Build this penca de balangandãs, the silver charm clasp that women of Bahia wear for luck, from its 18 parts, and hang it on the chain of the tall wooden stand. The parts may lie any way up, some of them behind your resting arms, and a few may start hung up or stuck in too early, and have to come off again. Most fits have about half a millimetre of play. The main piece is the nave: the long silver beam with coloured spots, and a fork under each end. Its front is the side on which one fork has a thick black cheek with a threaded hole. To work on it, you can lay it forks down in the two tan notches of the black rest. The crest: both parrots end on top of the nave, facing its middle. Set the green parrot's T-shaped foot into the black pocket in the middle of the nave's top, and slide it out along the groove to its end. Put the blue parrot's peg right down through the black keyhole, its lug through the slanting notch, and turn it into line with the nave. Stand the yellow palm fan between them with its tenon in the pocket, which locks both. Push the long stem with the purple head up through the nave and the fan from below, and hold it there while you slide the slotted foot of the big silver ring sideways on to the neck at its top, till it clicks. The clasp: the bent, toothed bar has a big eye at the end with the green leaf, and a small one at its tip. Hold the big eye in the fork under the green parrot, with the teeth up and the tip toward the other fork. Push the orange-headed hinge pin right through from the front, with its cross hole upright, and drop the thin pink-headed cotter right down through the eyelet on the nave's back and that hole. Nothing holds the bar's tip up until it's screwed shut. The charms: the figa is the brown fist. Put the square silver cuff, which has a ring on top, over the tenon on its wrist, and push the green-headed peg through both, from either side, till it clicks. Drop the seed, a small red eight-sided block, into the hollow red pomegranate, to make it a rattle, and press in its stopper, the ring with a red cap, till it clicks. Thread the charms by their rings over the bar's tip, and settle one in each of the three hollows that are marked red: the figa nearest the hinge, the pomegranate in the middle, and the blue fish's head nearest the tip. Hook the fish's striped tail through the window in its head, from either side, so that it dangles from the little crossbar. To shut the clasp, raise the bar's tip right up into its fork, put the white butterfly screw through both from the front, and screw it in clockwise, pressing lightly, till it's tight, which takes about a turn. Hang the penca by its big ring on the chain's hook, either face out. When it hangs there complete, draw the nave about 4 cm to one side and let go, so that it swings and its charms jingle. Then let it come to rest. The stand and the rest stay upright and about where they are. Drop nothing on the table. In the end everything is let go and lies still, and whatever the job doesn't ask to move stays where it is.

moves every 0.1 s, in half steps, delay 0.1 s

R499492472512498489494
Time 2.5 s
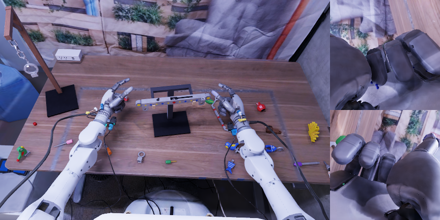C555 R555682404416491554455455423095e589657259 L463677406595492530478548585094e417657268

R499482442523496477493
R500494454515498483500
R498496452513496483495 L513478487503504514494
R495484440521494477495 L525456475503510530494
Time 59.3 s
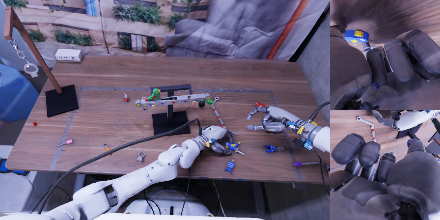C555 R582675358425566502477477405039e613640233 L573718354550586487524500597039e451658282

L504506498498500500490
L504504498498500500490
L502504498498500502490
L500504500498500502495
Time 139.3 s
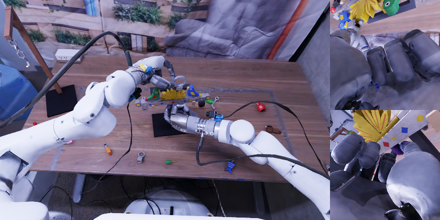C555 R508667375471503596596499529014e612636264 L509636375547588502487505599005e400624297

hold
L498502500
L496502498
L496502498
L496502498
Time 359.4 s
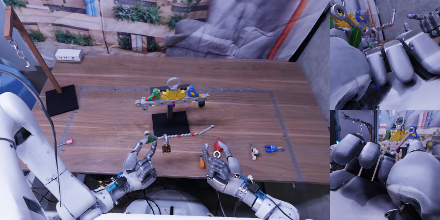C555 R541665331463438569583445495035e595644201 L487665335550433555576564510022e409599314

R506488506512500461500
R506490506514500461500
R506490506514502461500
R504490506514502463500e512482491
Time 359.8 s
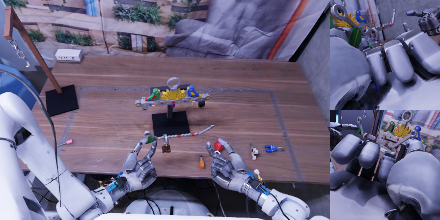C555 R542664332447445564565425489035e597642199 L487665335549433555576564510022e409599314

R504492506516502463500e512484491
R502494504516502463500
R502492504516502465505
R502494506518502465505
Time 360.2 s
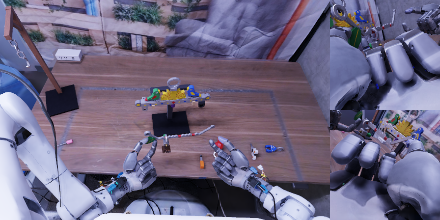C555 R543663333434454559543412479036e599639197 L487665335549433555576564510022e409599314

R504496506520502465500
R502494506521502467500
R500496504521502467500
R498498504521502467500
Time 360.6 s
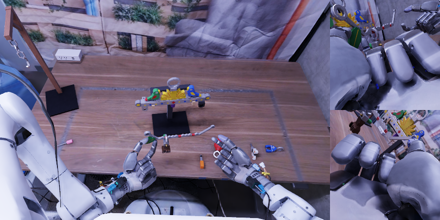C555 R544663335424464554518408465039e598638196 L487665335549433555576564510022e409599314

R498500502521500469500
R498500502521500471500
R498502504523500471500
R496502504523498469500
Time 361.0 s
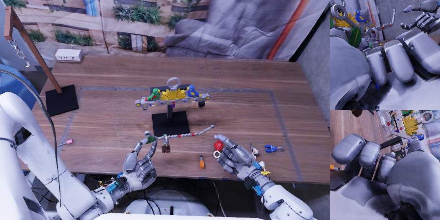C555 R545663336417475550496413451039e598638194 L487665335549433555576564510022e409599314

R498504502523498471505
R500508502525498471505
R500512502525496471500
R500512504523496471500
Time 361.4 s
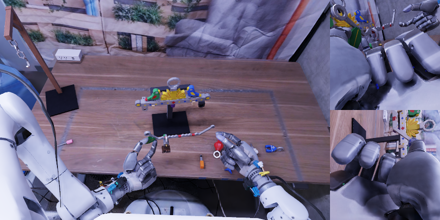C555 R545663337412486546479427436042e597638194 L487665335549433555576564510022e409599314

R502510506525496471500
R500510506525494473500
R500510504513496485500
R500506502
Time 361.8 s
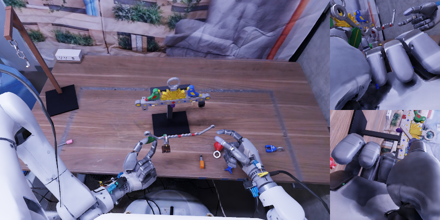C555 R546664337409495542468443424043e598639196 L487665335549433555576564510022e409599314

hold
hold
R500504504511498487500
R502508506523494475500
R504510508525492473505
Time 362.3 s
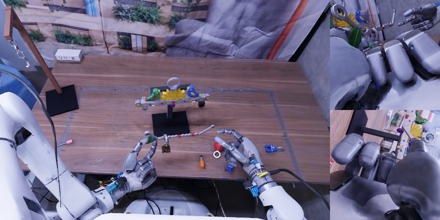C555 R546665338408500540465451420043e598640197 L487665335549433555576564510022e409599314

R504512508525492473505
R504512508525490471500
R504512508525490471500
R506510510525488471500
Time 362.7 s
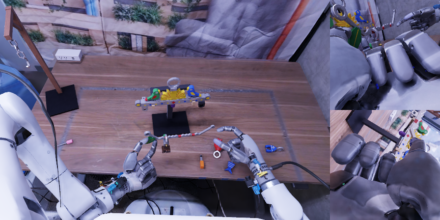C555 R546667339407512535463474411046e599642202 L487665335549433555576564510022e409599314

R506512510525488473500
R507512512525486473500
R506512510525486471500
R509512512523486471500
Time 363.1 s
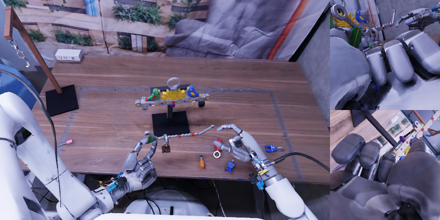C555 R547669340408525529469498405047e601644209 L487665335549433555576564510022e409599314

R509512512523486471500
R507512512523484471505
R507510512521482471505
R509510514521482471500
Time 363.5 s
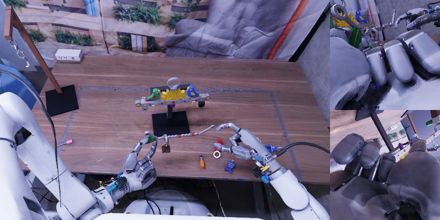C555 R548672341412540524482518403049e604645217 L487665335549433555576564510022e409599314

R509510514521482469500
R509510514521482469500
R507508512519482471500
R507510512519482471500
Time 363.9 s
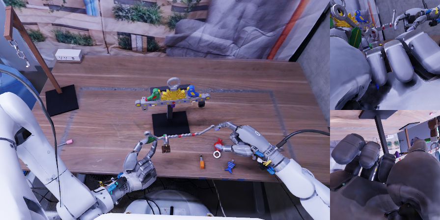C555 R549675342419556519501533406050e608645227 L487665335549433555576564510022e409599314

R507510512519482469500
R507510514517480469505
R507508514515480469505
R507510514515480467500
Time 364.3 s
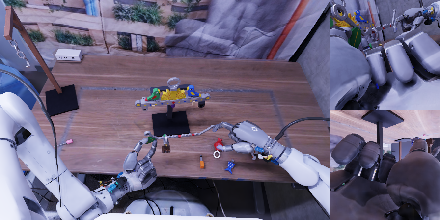C555 R550679344431571516522541412053e611643235 L487665335549433555576564510022e409599314

R505512512515480467500
R505512512515480467500
R504512510515480467500
R502512510513480467500e520468537
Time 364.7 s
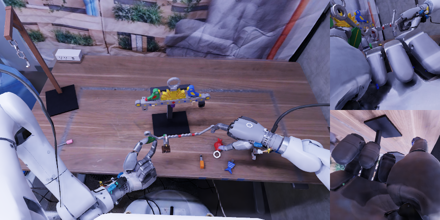C555 R551682345447584514544541420054e613639244 L487665335549433555576564510022e409599314

R500510510513480467500e522464537
R500514508513480467500
R498516508511480467500
R498516508510480465500
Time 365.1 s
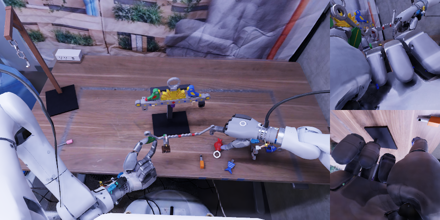C555 R552686347467593515563534431054e616634250 L487665335549433555576564510022e409599314

R498514508510480465500e514468535
R498514506510480465500e514466533
R500518506508480466500
R498520506508480466500
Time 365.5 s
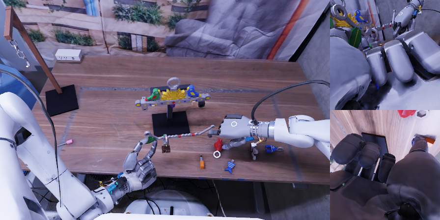C555 R553691348488598519579520442054e618630256 L487665335549433555576564510022e409599314

R496518508508480466500
R494518506508482466500e500482534
R494518506508482466500e500482534
R498522506508482464500
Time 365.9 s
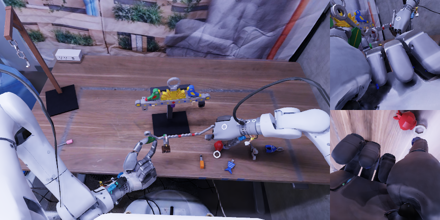C555 R554695349511597524588502453054e617628263 L487665335549433555576564510022e409599314

R496522506508482464500
R492520504508482464500
R492520504508482464500e486496539
R494520506505486478500e493490530
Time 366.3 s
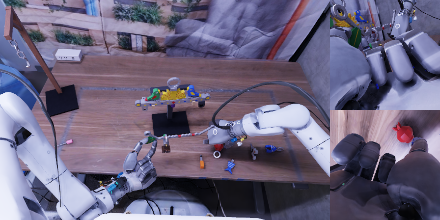C555 R555700351533589531590480462054e615628269 L487665335549433555576564510022e409599314

R498518506503492488500
R506516506502498492500
R504514506502498494500
R502512506
